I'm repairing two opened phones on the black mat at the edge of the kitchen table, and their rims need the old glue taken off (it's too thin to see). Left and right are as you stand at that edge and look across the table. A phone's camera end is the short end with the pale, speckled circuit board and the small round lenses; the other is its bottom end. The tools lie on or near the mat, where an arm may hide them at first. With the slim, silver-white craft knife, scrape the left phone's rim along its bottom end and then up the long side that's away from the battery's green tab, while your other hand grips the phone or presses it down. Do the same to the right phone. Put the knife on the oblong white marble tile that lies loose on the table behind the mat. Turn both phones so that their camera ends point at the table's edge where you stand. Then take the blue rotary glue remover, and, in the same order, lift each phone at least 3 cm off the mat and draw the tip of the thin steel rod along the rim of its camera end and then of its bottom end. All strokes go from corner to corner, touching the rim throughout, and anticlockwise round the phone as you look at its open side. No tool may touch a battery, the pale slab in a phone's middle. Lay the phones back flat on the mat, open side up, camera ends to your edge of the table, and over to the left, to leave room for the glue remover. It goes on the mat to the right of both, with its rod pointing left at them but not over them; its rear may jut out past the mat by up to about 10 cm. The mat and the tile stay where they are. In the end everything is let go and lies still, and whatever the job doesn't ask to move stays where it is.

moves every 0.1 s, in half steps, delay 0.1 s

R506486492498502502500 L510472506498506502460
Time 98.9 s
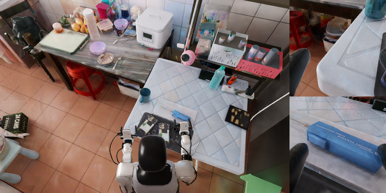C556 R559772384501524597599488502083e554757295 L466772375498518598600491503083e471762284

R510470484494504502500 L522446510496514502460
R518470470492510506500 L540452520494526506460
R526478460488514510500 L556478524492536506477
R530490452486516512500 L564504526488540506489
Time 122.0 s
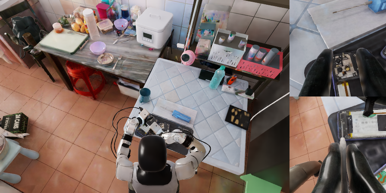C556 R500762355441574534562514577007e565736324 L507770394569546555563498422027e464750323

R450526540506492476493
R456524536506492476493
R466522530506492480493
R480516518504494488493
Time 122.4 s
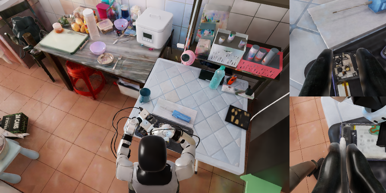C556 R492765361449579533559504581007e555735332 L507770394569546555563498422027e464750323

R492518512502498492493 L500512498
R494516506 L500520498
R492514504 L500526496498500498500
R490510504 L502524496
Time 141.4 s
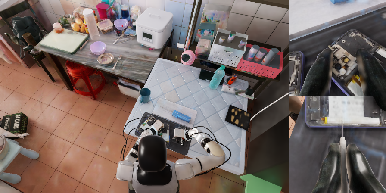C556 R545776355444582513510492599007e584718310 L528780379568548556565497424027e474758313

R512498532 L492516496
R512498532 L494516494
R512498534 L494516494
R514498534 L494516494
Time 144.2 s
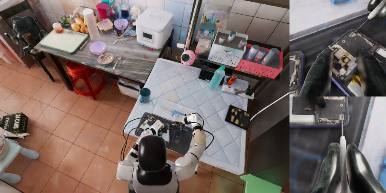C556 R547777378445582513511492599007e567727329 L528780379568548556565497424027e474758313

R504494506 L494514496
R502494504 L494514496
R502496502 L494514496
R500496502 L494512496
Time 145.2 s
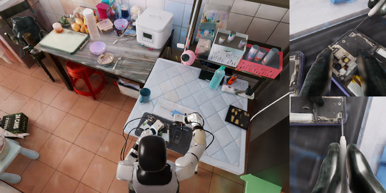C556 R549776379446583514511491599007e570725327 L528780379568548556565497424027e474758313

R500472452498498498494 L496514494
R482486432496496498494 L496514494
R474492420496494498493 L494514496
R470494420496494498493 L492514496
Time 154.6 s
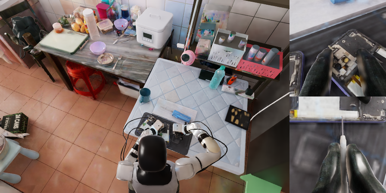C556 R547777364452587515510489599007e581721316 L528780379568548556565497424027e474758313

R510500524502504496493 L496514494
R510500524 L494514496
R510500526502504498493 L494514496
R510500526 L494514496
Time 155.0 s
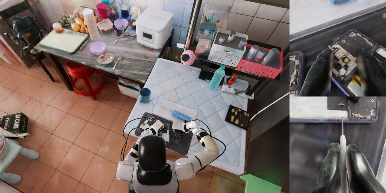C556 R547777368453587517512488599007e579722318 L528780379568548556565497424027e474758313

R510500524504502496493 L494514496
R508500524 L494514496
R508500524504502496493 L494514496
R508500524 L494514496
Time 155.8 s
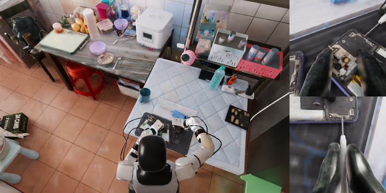C556 R548778375454586520513485598007e575724323 L528780379568548556565497424027e474758313

R508498518502502498493 L494514494
R506498518 L496512494
R506498514 L494514494
R504498512 L494514496
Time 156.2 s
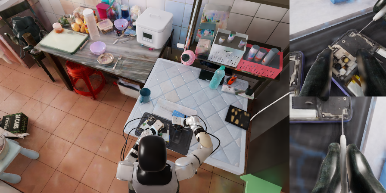C556 R548778377454586521514484598007e574725324 L528780379568548556565497424027e474758313

R504498510 L494514494
R504498506 L494514494
R506498504 L494514494
R504498502 L494514494
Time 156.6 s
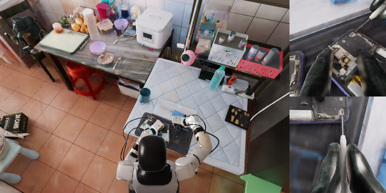C556 R548778378454586521514484598007e573725325 L528780379568548556565497424027e474758313

R504498502 L496514494
R504498502 L494514494
R504498502 L494514496
R504498502 L494514496
L494514494
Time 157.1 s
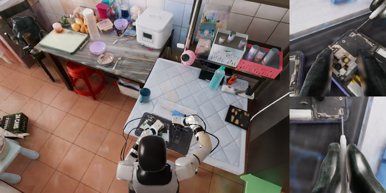C556 R548778378455587521514484598007e573725325 L528780379568548556565497424027e474758313

L494514494
L494514494
L494514494
L494514494
R506492500 L494514494
R512486500 L496514494
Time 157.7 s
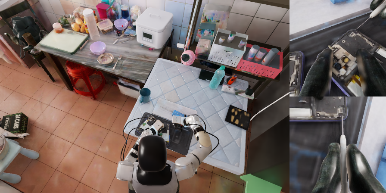C556 R549777378455587521514484598007e573724325 L528780379568548556565497424027e474758313

R506468506504504500493 L496492496
R496452514506504502493 L496472496
R468462534514510510493 L486458496492498508500
R446484552520516516493 L478444502490496512500
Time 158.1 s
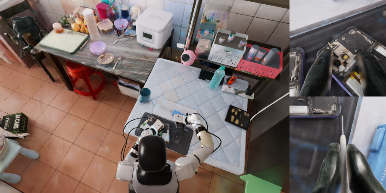C556 R550771381456586525516480597007e574722325 L526780378564555554566496425027e474757314

R458496538516514512493 L486448506498498506500
R460498542518514512493 L480458506494496508500
R454498552522516512493 L466472506486494514500
R464500540516512512493 L474472508492496510500
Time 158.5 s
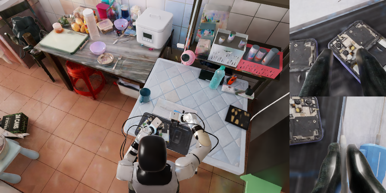C556 R541772388452579538525471592007e571725327 L519777378555566551570497429027e473755318

R468498544516516510493 L472476506488496512500
R458496554522518512493 L466476508486494516500
R464498542516514510493 L476474508490496512500
R482510532512512506493 L472482504488494514500
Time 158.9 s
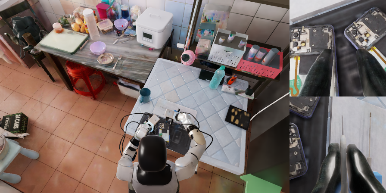C556 R534773395451572549535464587007e566728329 L512775378544577546574498432027e472750323

R484522528512508504493 L466484504484494516500
R482518520510504504493 L478480508490496512500
R496514512506504502493 L480488508488500508500
R500506504 L492486506494500504500
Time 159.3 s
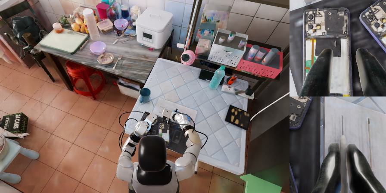C556 R532776398452569555539461583007e561731331 L506775378535585539577499436027e470745328

R496510500 L488482504492498508500
R496512500 L490482498490496510500e466444534
R496510500 L502480492490500502500
R496508500 L510484492490502498500
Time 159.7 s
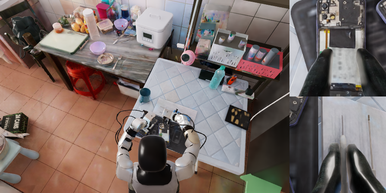C556 R532778398452568555540461583007e560732331 L502775378527591533578500437027e466739333

R494506498 L500484504496500500500
R496506498 L494480508496498502500
R494506498 L494482508496496502500
R494508498 L494482508496496502500
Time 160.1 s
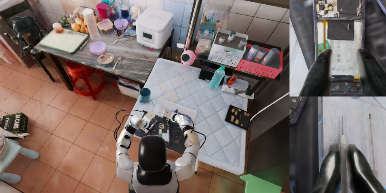C556 R532778398452568555540461583007e560732331 L499775377522593529579501438027e465735335

R494508498 L494482508496498502500
R494506498 L498482510
R494504498 L506482510
R494504498 L510482510504500494500
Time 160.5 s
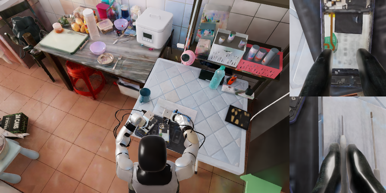C556 R532779398452568556540461583007e559733331 L496776377517595525579502439026e465732336

R494502498 L514478512504500494500
R492502498 L514478512506500492500
R494502496 L514480510506500492500
R496502498 L512484508504500494500
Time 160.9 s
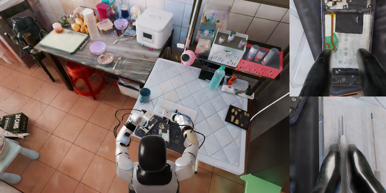C556 R532779398452568556540461583007e559733331 L497774377518595525579501439026e465731336

R496502498 L508488508
L504492506
hold
hold
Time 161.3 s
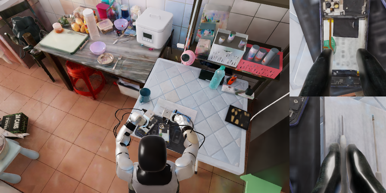C556 R531779398451568555540461583007e559733331 L498773378520594526579500439026e465731336

hold
hold
R502500500500500498514 L500500502502500500540
R502498500500500498513 L500500500500500500540
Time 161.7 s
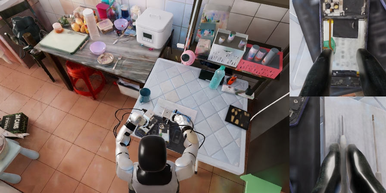C556 R531779398452567556540460583009e560732331 L498773378520594527579500439040e465731336

R502478498500500500510 L500500500500500500540
R500462496 L500502500500500500523
R494454488496508506500 L498502500500500500510e488488502
R488452480496518512500 Le486484502
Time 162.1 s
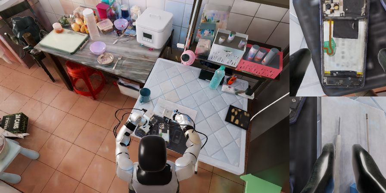C556 R533775398454569555540460583018e564731329 L498773378520594527579501439082e465730336

R486464470496530516500
R484478464494534518500 L506502496
R484484462494538520500 L500502500
R488482464496540520500 L498504502
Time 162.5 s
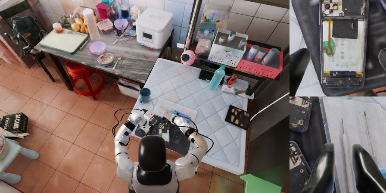C556 R532773391461569561559468574018e570731325 L498773378520594527579501439082e463729337

R490482464496540518500 L498508500e486484502
R492482466496540518500 L496510500e486484502
R492484466496540518500 L498510498
R492484464496540518500 L502512498
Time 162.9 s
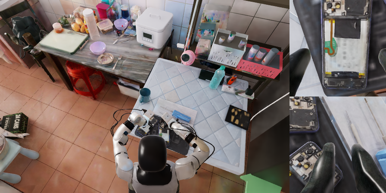C556 R531773383470569566578477558018e571735320 L498775378520594527579501439082e462728337

R494484464496540518500 L498508500
R496484464496540518500e482546470 L496510500
R496484464496540518500e476548468 L494512500
R500482464498540516500 L494512500e492488500
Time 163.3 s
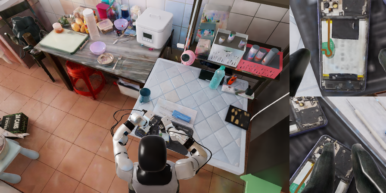C556 R529773376480570569592488538018e569742315 L499776378520594527579500439082e462728337

R502484464496540514500 L494512502e492488502
R500488462496540516500 L498510500
R502490476498526510500 L500506500
R502490478498524510500 L500504500
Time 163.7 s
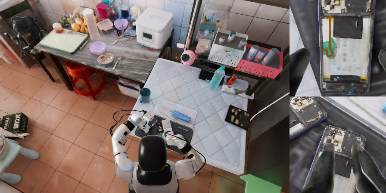C556 R529772369490571570598496518018e564749310 L498777378519594527579501439082e461727337

R500492478498524510500 L500504500
R496494474498524512500 L498506500
R500494484500518508500 L498506500
R500496488500514506500 L498506500
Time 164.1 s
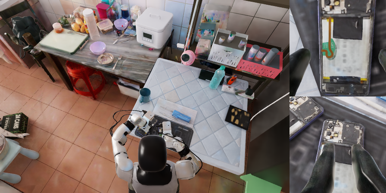C556 R529772366496572570600500505018e561752307 L498778378520594527579501439082e461727337

R500502486500512506500 L496506500
R498504484498512508500 L496506500
R498504484498514506500 L496508500
R496504484500514506500 L496508500
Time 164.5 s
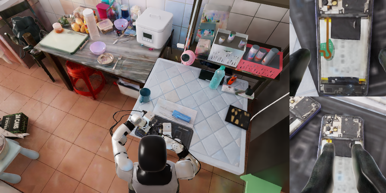C556 R529773364499573568600504498018e559754305 L498778378520594527579500439082e461727337

R498502488500508504500 L496506500e496490502
R500498494 L496504500e496490502
R500496498
R498496498
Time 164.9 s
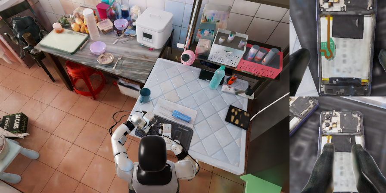C556 R528774362500573568600505494018e557755304 L498779378519594527579501439082e461726337

R498496498e494504492 L498496502
R500496498 L498496504
hold
hold
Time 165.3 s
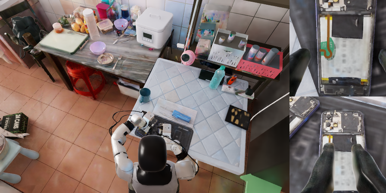C556 R528773362500573568600505494018e557755303 L497779378519594527580501439082e461726337

hold
hold
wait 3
R498506498500500500540 L502500498
R498510496500500500540
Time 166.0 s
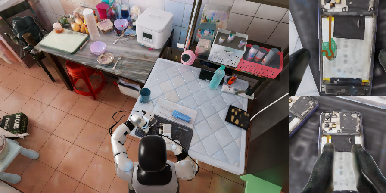C556 R529773362500573568600505494032e557755303 L497779378519594527580501439082e461726337

R498514498500500500540
R496514498500500500531 L502502498
R498516500500502500518 L502504498
R498518500500502500507 L502504498
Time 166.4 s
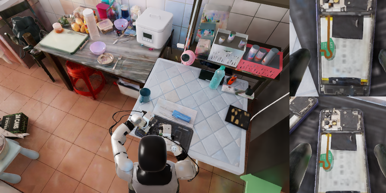C556 R528775362500573569600505494081e557755302 L498779378520594527579501439082e461726337

R498516500 L502506498
R498516498 L500508498
R498514498 L500510498
R500514498 L500510498
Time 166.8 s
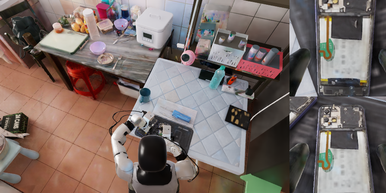C556 R528778362501572569600506493081e557755301 L498779378520594527580500439082e461726337

R500514500 L498514498
R500516500 L498516498
R500518500 L498520498
R500518498 L498520498
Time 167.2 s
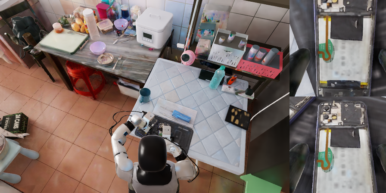C556 R528780362500572569600506493081e557756300 L498781378520594527580500439082e461727337

R500512498 L496516498
R500508498 L496510498
R500504500 L498508498
R500504500 L498506498
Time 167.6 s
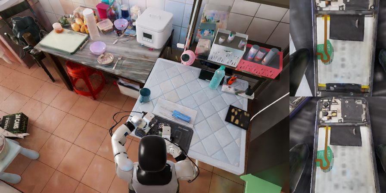C556 R528781362500572569600506493081e557756299 L498782378520594527580500439082e461727336

L496506498
L496506498
L498504498
L498504500
hold
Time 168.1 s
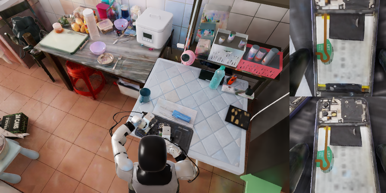C556 R528781362501572569600506493081e557756300 L498782378520594527579500439082e461728336

hold
hold
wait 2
R500502498498498500478 L500502498500500500478
R500502498498498500478 L500502498500500500478
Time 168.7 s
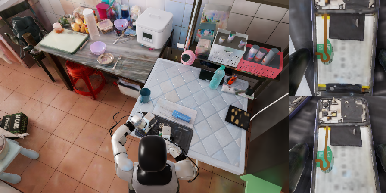C556 R528781362501572569600505493074e557756300 L498782378520594528580501440074e461728336

R498502498498498500486 L500502496498502500487
R500502498500500500486 L500502496498502500487
R500502498500500500486 L500502496498502500487
L500502496
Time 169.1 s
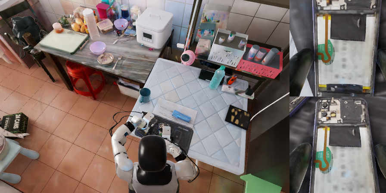C556 R528781362501572569600505493074e557756300 L498782378520594528580501440074e461728336

L500502496
R504486498500494500490 L500486496500504500490
R510470498500490500490 L498470494500508500490
R522470498500476502490 L490470492500520500490
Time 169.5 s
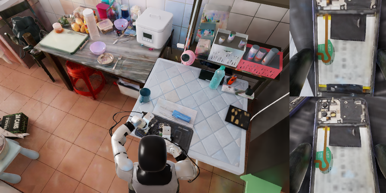C556 R529780361499574568600504497074e560754300 L497782377519595526578501437074e460727336

R530474504504468504490 L488474496502530498490
R534482506506460506490 L488480498506538498490
R526484506506458508490 L488484500506540498490
R528482510508460508490 L490484500506540496490
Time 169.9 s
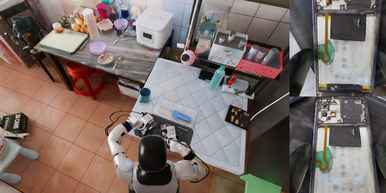C556 R536780360482575564598505521074e570748299 L494780374525595518564498423074e456723336

R528480514510460506490 L490486502508540496490
R532482516510462506490 L490486502508540496490
R530482516512462504490 L492484504508542496490
R528482518512460504490 L494484506506542496490
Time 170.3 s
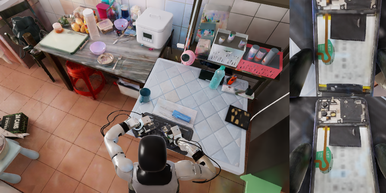C556 R541780359464574557589509545074e579739298 L492780371530595511544496411074e452720335

R526482518512460504490 L494484508506540498490
R524484516510458504490 L494486508506538498490
R522482516512458502490 L490486512508538496490
R522482516512458502490 L490484512508538496490
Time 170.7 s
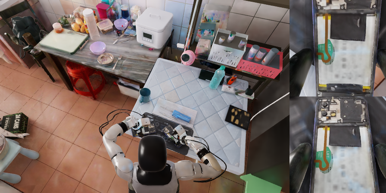C556 R545780360448572546574511566074e582734299 L491780369533594501521494403074e451718334

R520484514512458502490 L492484514508540496490
R520484514512458502490 L494484514508540496490
R520486514512458500490 L496484514506538496490
R518486514512458500490 L500484514506540496490
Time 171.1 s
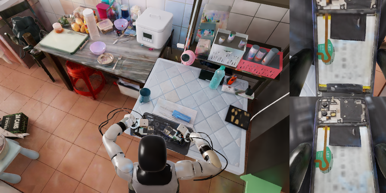C556 R547779360436570532554511584074e582732303 L489780369534594493498493400074e452719335

R516488512510458500490 L500486516506540496490
R514490508510458500490 L498486518508538496490
R514490508510458500490 L498488516506538496490
R512498508508468500490 L496498512504526498490
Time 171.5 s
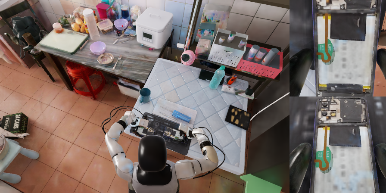C556 R548779361428568515530510595074e579733309 L490779369533593485473494404074e455720336

R512504510508480498490 L496504512504514498490
R510506508508486498490 L496508512506506498490
R508498510508492498490 L500502512506502498490
R506498514508496500490 L500502512506500498490
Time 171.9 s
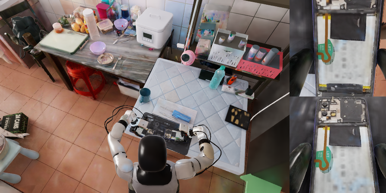C556 R549781360427568508519509598074e576735313 L489781369531593482466494406074e457722337

R502504512506500500490 L500504510
R502504512506502500490 L500504510
R502504512506504498490 L500504508
R500502512504504498490 L502504508
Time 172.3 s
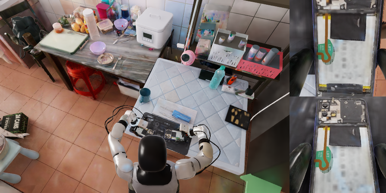C556 R549781360426567507517508598074e576735314 L489782369531593482465494407074e457722337

R500502512 L502504508
R500502512 L502502508
R500502512 L502502508
R500502512 L502502508
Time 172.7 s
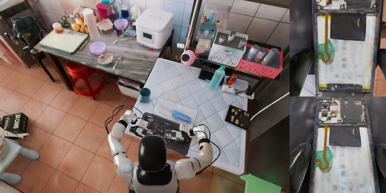C556 R549781360426567507517508598074e575735314 L489782369531593482464494407074e457722337

R500502512 L502504506
R500502512 L502502508
R500502512 L502502508
R500502512 L502502508
R500502510 L502502508
R500502512 L502502508
R500502512504504498490 L502502508
R500502504504502498514 L500502502502498498514
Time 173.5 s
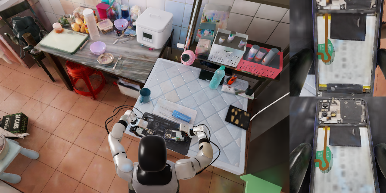C556 R549781360426567507517508598074e576735314 L489782369531593482464494407074e457722337

R498500498504500496509 L500500498502500498509
R498500498502498484507 L504500498508502508507
R498498504498500470500 L510498500512500520500
R498498504494500462500 L514498500514500528500
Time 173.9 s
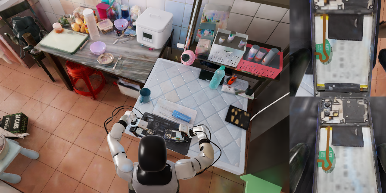C556 R549781360432573506516507598081e577733313 L489782369526595484465494407081e457721337

R498500504494500460500 L516500498514500528500
R500500506494500460500 L516500498514502526500
R500500506496498460500 L516500498514504526500
R500500506496498460500 L516498498514502528500
